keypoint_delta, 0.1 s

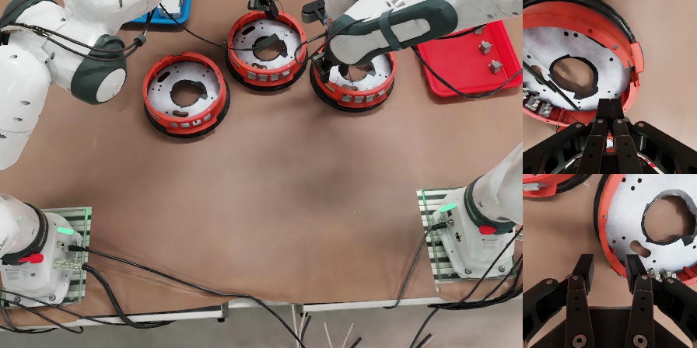R 181 971 624, 4 100 -3, 92 -2 40, 38. L 26 977 820, 38 92 -10, 30 -2 96, 0. Camera 1085, 0 94 34, 100 0 0

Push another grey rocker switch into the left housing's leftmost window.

R556494506498499501491502497 L475481491499499482500498492
